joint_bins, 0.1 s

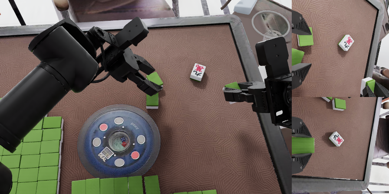R joints -53 -67 56 -114 -107 45 -40, 524 -236 110, 57 18 -80, 28 -96 -2, 35. L joints -73 19 -71 -60 30 41 -53, 593 -26 73, 11 -59 -80, -97 -25 5, 62. Camera 161 28 752, 49 -3 -87, -7 -100 0

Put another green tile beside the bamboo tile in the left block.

130 124 128 125 132 125 135 0 129 126 129 132 128 124 129 148
